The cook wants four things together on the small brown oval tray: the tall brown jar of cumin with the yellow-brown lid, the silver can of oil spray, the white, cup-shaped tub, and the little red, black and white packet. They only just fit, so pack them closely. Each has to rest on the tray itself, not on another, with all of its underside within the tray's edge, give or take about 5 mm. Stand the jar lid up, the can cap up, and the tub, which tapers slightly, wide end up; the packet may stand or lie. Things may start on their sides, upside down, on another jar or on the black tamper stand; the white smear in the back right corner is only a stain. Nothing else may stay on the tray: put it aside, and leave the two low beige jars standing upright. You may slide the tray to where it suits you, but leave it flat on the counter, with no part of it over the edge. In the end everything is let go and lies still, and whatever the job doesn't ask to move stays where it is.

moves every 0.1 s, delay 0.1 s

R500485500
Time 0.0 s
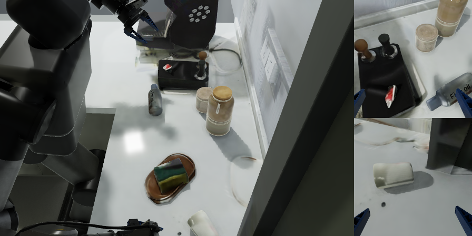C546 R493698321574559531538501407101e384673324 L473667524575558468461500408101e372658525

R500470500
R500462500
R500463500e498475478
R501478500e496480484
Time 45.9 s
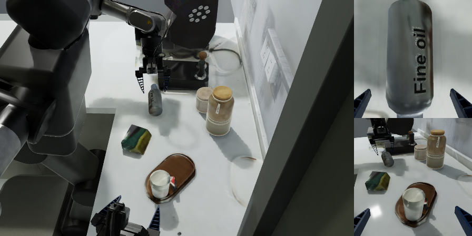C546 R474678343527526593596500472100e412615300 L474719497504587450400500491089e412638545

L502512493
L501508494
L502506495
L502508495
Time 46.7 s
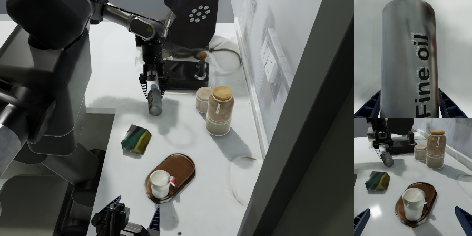C546 R474678343527526593596500472100e412615300 L475724493504587450400500492059e413643544

L501500500500500500480
L501500500500500500480
L501489500
L501478500
L502465495
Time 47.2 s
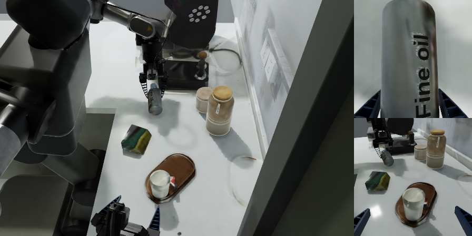C546 R474678343527526593596500472100e412615300 L475722493504587450400499491059e414641544

L503460490
L508459476
L511461465
L513460459
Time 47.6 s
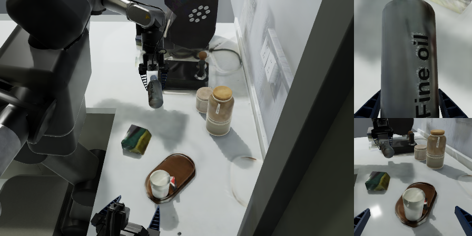C546 R474678343527526593596500472100e412615300 L476706486504587450400498490060e417633545

L513461459
L513461459
L513461458e536493492
L509476474e522493495
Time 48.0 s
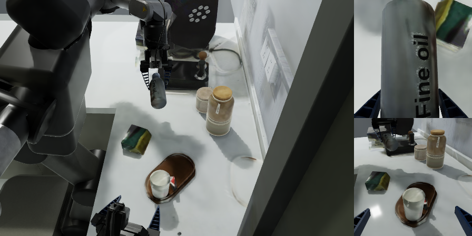C546 R474678343527526593596500472100e412615300 L480691470503587451401498490060e427631544

L503491491
hold
hold
hold
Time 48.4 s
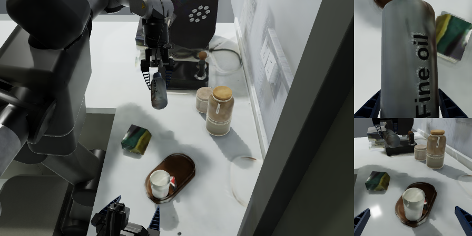C546 R474678343527526593596500472100e412615300 L481687466504587450400499492060e432630542

L501499499e500500500
L502500498499502498490e500501500
L503502497499504497490e500502500
L503503496499505496490e501503499
L504503494499507495490e502505499
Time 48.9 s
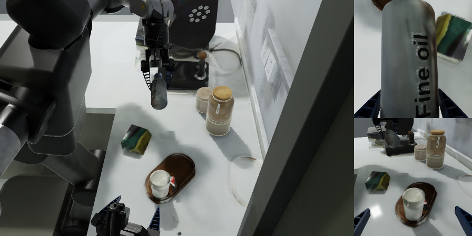C546 R474678343527526593596500472100e412615300 L482687465504586449400502496060e432630542

L505504493498509494490e503506499
L506504491498510492490e503507498
L508505490498511491490e504507498
L507506488498513490490e505508497
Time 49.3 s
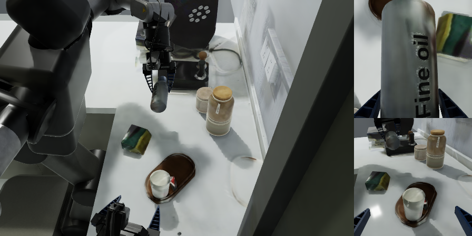C546 R474678343527526593596500472100e412615300 L484689462506585447401511507060e433632542

L508506488498514489490e506509497
L509506487498515488490e506509497
L509506485498516487490e507510496
L509506484498517486490e507510496
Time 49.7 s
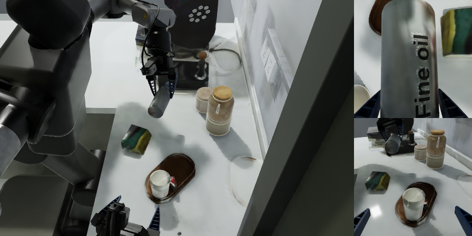C546 R474678343527526593596500472100e412615300 L487692456508581442409530530060e435635541

L508506483498517486490e507511495
L508506482499518485490e508511495
L508506480499519483490e508511494
L508506479498519482490e507511494
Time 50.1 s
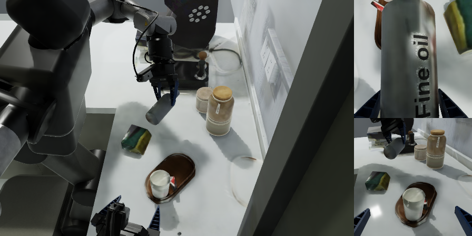C546 R474678343527526593596500472100e412615300 L490694449509578438430549551060e438640539

L507506478498520482490e507511494
L506506478499520482490e509511493
L506505476499520481490e509511493
L505504476499520480490e508512492
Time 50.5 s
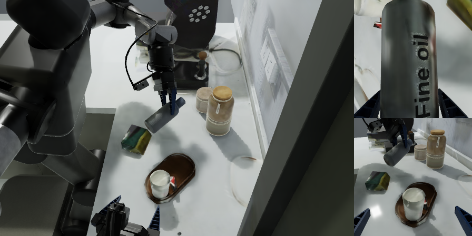C546 R474678343527526593596500472100e412615300 L492696441511574433459564565060e440644537

L503504475499520479490e508511492
L502503475499520479490e508511492
L501503475500519479490e508511491
L501502475499519479490e509510491
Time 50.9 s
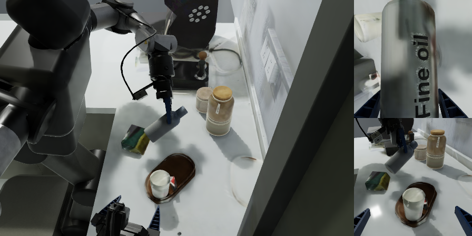C546 R474678343527526593596500472100e412615300 L493698431512569428502572569060e443648533

L499502474499520479490e509509491
L498502475500518479490e508509490
L497501475500517479490e508509490
L495500474499518479490e508509490
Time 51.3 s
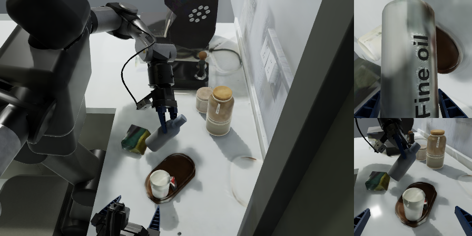C546 R474678343527526593596500472100e412615300 L493699421512564424544565562060e446652530

L495500475499517480490e507508490
L495500477499515481490e507508491
L494499478499515481490e506507491
L494499479500514481490e506506491
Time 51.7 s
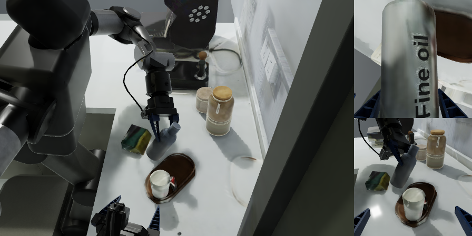C546 R474678343527526593596500472100e412615300 L490699410511558419578545543060e449655526

L494499480499513482490e506506492
L493499481499512483490e505505492
L493499483499511485490e505505493
L493498485499510486490e505504493
